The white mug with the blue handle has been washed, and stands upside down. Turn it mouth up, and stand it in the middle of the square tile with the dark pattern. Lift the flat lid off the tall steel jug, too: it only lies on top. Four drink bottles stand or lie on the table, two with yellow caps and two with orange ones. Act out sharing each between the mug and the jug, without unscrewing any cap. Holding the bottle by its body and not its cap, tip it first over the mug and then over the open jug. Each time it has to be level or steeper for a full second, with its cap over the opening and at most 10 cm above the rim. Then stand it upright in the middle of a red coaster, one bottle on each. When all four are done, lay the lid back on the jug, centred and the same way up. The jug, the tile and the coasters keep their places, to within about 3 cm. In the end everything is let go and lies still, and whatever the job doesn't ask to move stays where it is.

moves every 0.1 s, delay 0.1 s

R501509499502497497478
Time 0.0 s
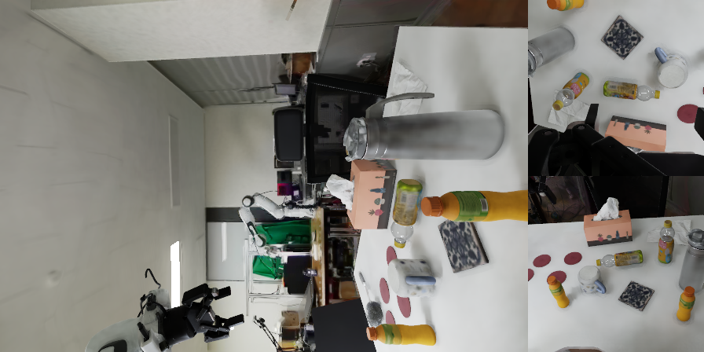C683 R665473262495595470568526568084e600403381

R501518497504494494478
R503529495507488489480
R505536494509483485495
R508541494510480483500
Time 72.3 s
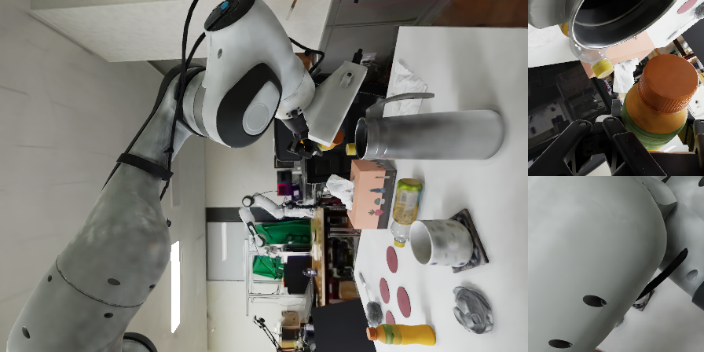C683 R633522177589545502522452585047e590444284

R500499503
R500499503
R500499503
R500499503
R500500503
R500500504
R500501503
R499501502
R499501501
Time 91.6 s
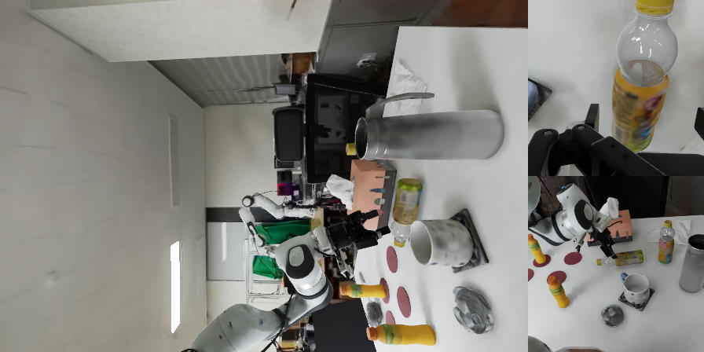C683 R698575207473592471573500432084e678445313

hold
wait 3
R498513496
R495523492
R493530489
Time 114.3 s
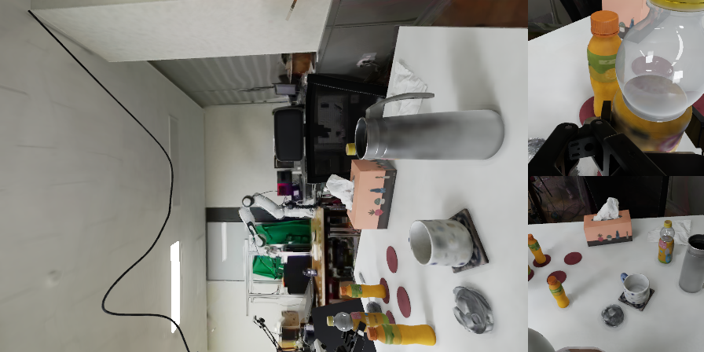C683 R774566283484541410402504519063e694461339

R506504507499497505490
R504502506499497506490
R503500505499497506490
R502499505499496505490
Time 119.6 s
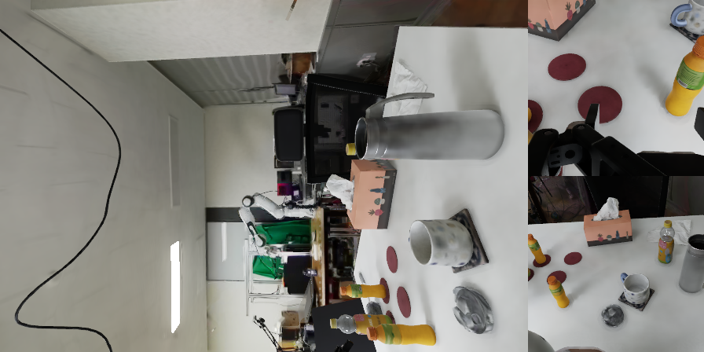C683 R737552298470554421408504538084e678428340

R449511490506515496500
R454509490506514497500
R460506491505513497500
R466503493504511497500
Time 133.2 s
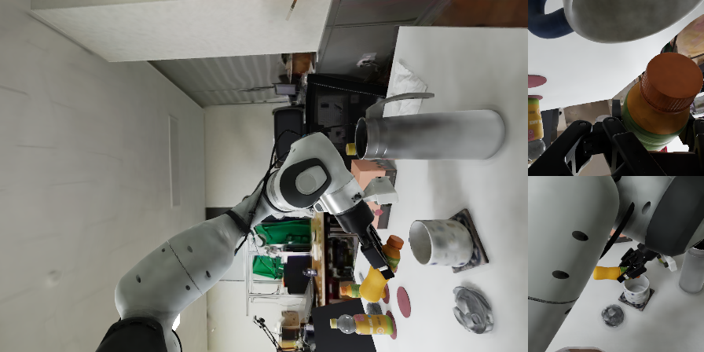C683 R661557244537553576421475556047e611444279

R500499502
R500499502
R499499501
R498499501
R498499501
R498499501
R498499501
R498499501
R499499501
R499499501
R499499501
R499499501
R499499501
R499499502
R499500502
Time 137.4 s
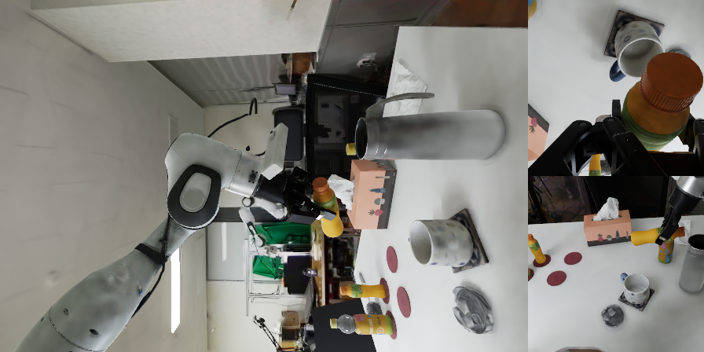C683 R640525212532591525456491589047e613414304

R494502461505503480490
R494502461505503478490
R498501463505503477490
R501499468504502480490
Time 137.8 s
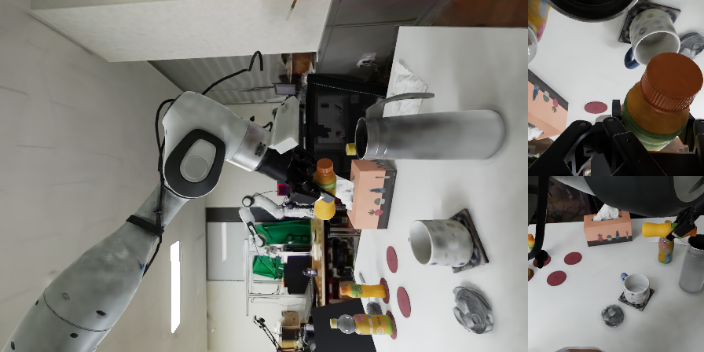C683 R636524203552581528461493592047e606423295

R498499469503502481490
R498499471502502482490
R498499474502501482490
R498500477501501485490
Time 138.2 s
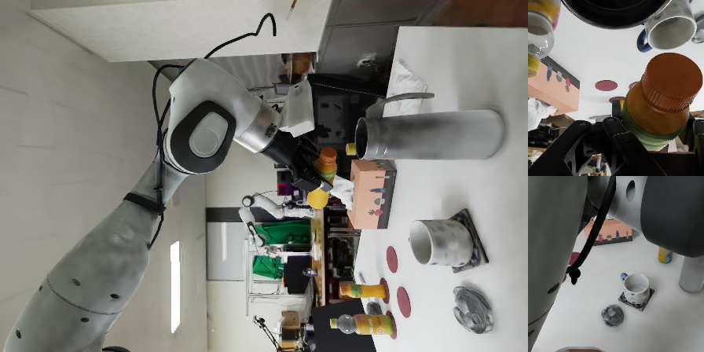C683 R635523198564571529464495593047e601431289

R498501479501501487490
R498501479501501488490
R498501480501500488490
R498501481500500489490
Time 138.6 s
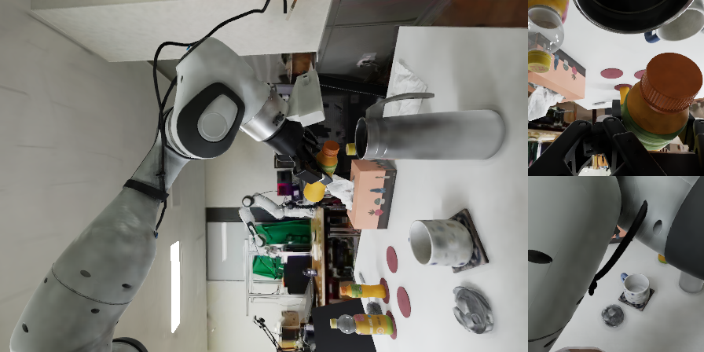C683 R635522195570565529464496593047e598437286

R498501484501501489490
R498500487501501489490
R498499489501501490490
R498499490501501490490
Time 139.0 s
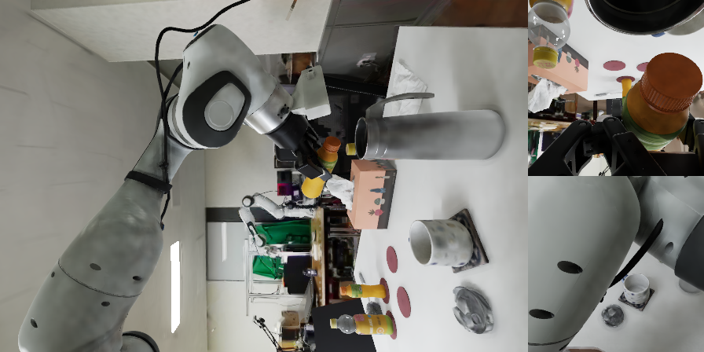C683 R634522193573562530464497593047e596441284

R498500490500500492490
R498500491500500493490
R498501491500500494490
R498501492500501494490
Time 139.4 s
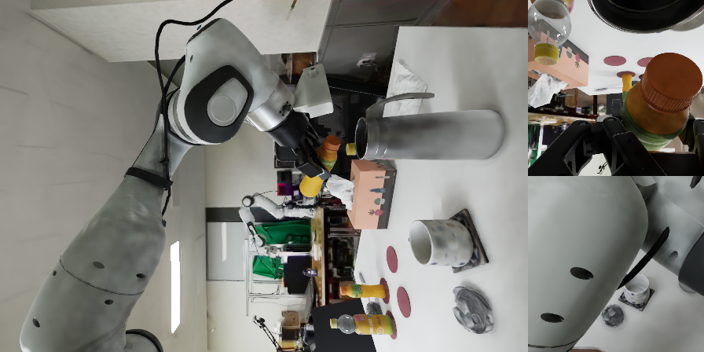C683 R634522192575559530464497593047e595443283

R498502492500501495490
R497503493500501496490
R498502495
R500500497
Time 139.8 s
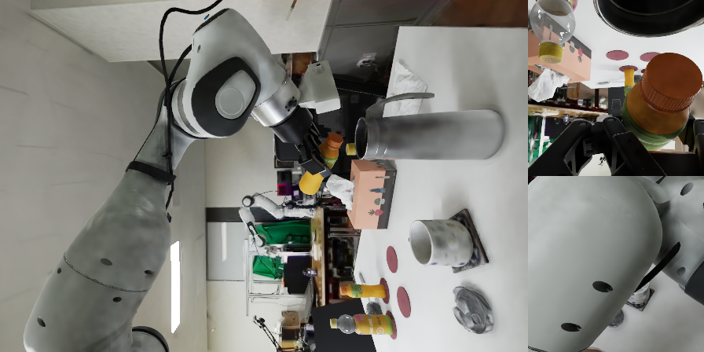C683 R634522191578555530465499594047e593446282

R502499499
R502498501
R502498502
R501499502
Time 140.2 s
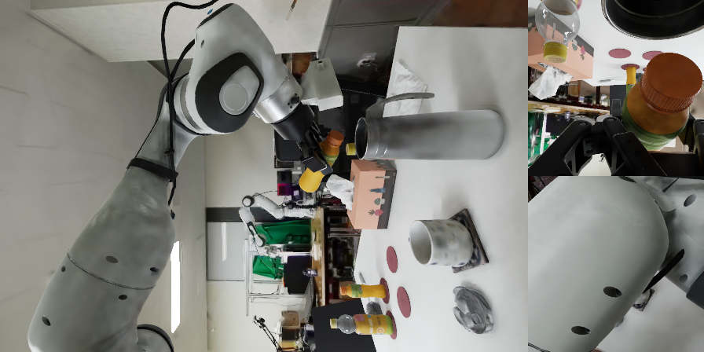C683 R634522190579554530465500594047e593448281

R500500502
R500500502
R500500502
R500500502
R500500502
R499500502
R498500502
R498500502
R499500502
R500500502
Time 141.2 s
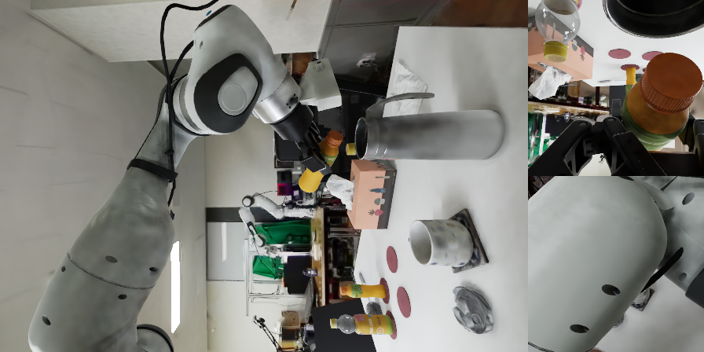C683 R634522190578555530464500593047e593448281

R500501502
hold
hold
hold
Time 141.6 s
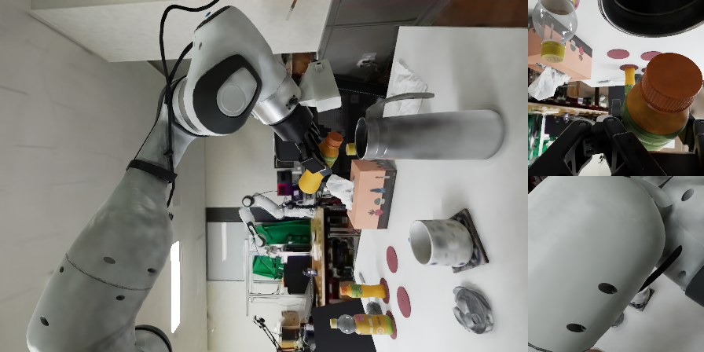C683 R634522190578555530464499593047e593447282

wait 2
R505495501498498504490
R510490504496496508490
R515486508493493514490
R517485511490490520490
R519486514487488524490
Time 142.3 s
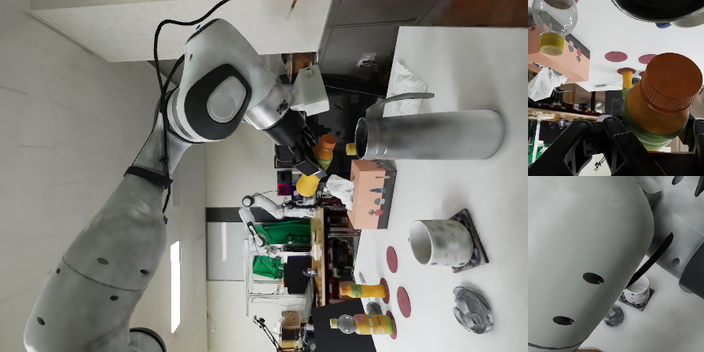C683 R637519191573560531461500592047e596443283

R520487515486488525490
R521490517485488525490
R522493518485489524490
R524498519484489524490
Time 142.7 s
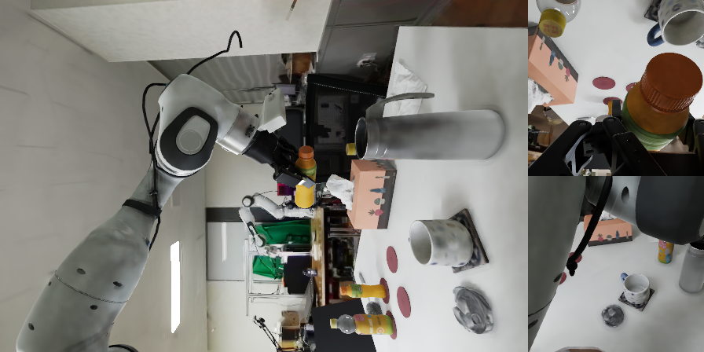C683 R645514194553579529450501587047e606429289

R526501519484490523490
R529504519483490523490
R531506518482490522490
R533508517481490521490
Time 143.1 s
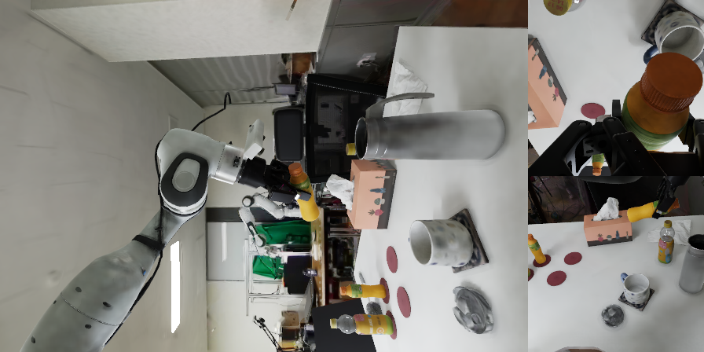C683 R656514199531593520442502581047e616418299

R535509516480490520490
R524507511485493515490
R525507510485493513490
R526508508484492513490
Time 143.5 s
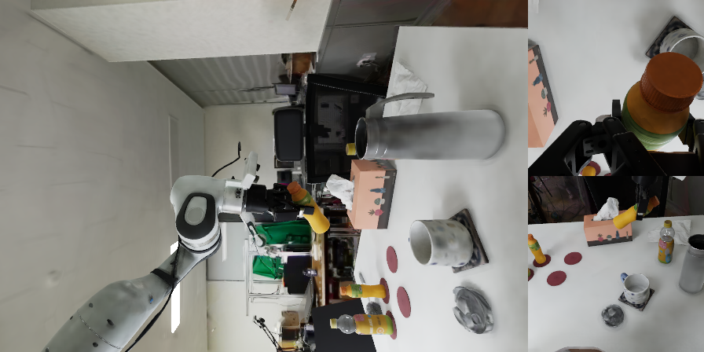C683 R667517205513599506435504576047e624412307

R522507504485493512490
R530509506485492512490
R534509506484491512490
R532508504485492510490
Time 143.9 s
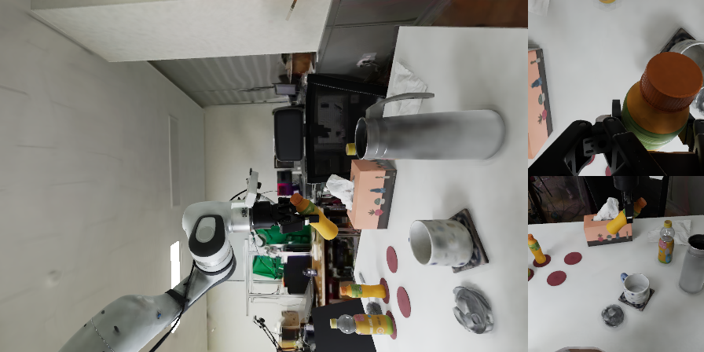C683 R675521208501600493430506571047e628410312

R536509505484491509490
R537510505483490509490
R536509504484490508490
R539511506484489508490
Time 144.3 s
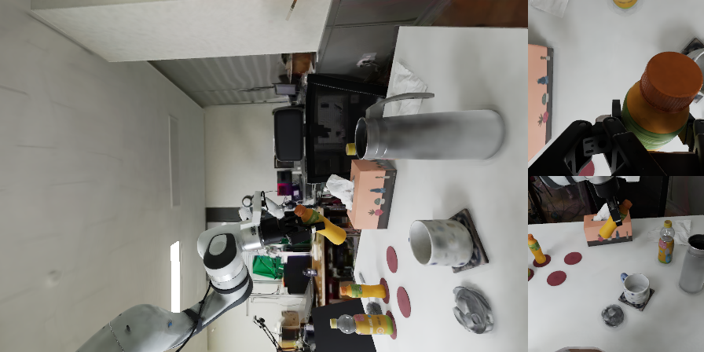C683 R684525210493598480425508566047e632409313

R542512505484489508490
R542513503485489507490
R546516502485488506490
R548520501485487506490
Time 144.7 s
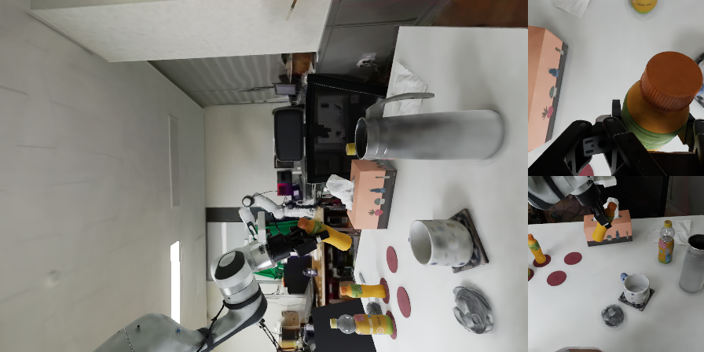C683 R695529215487592464418510557047e638410315

R548521500486487505490
R550524501487486505490
R552524500487485505490
R552522498487485505490
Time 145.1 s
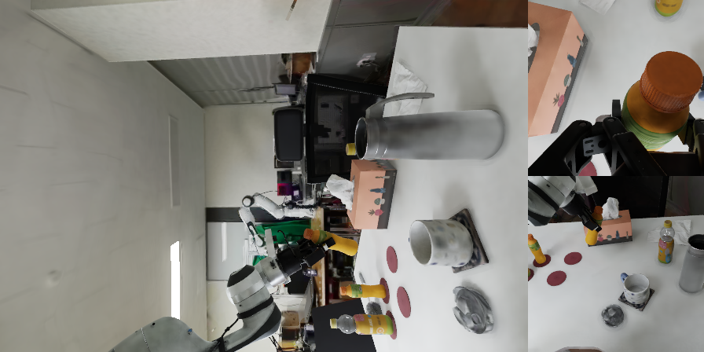C683 R706535220486586451412512546047e645412315

R554523498487484505490
R556524498487483505490
R554523498487484505490
R555525498488483506490
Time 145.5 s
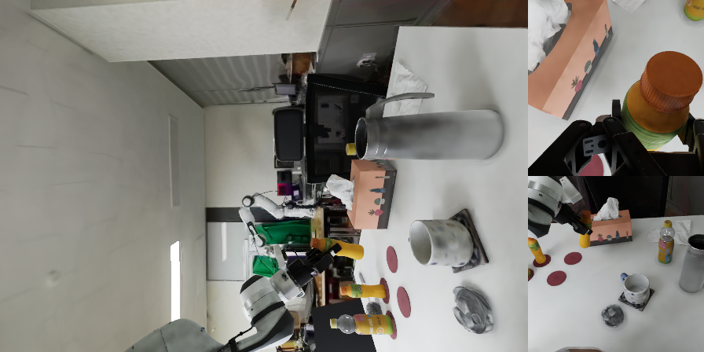C683 R718541223489579440406512533047e652417315

R555526499488482506490
R552525498488483506490
R551526499488482506490
R551528499489481507490
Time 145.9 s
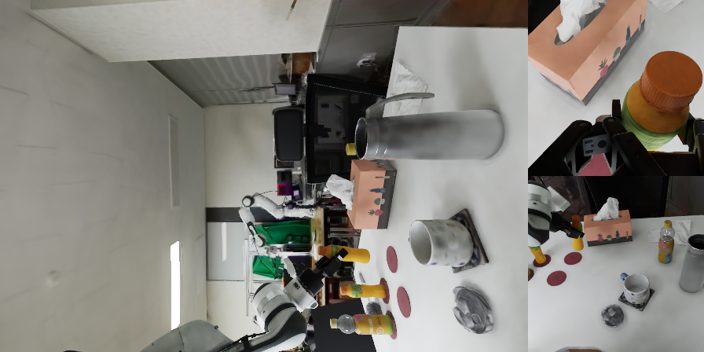C683 R729548226495573432402509517047e660422314

R547526499490483507490
R546529499491484507490
R543529499491485506490
R538525498492487505490
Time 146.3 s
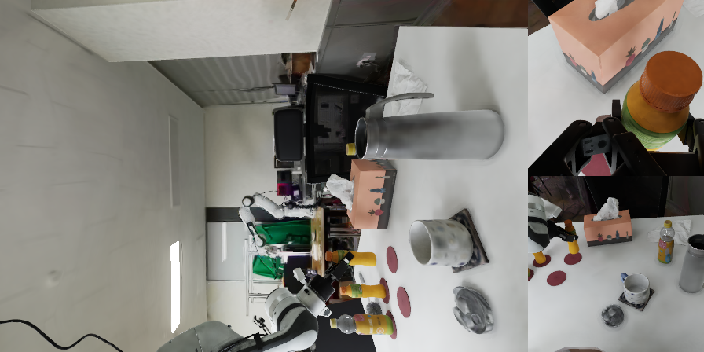C683 R739555229502568427400504501047e666428314

R533525497494490503490
R529523496495493502490
R527521495495494501490
R523516494495495501490
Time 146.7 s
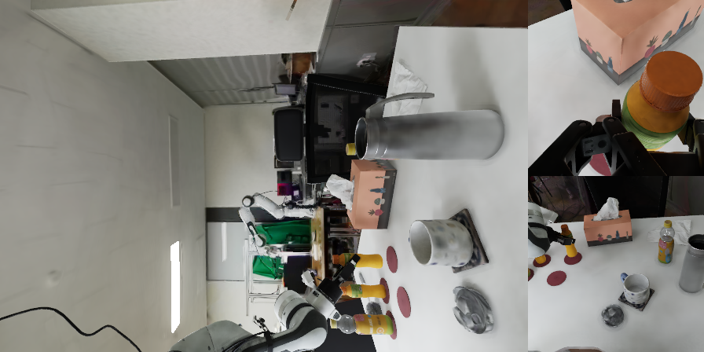C683 R744561231505567426400501494047e671434313

R521515495495496501490
R519514495496496500490
R518514495496496500490
R518515495496496500490
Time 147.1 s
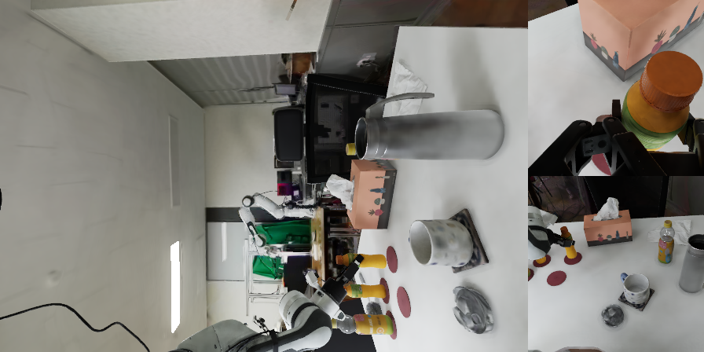C683 R746565231505566425400500493047e673437313

R517515496496497500490
R517516496496497500490
R516514496496496500490
R516511495496496501490
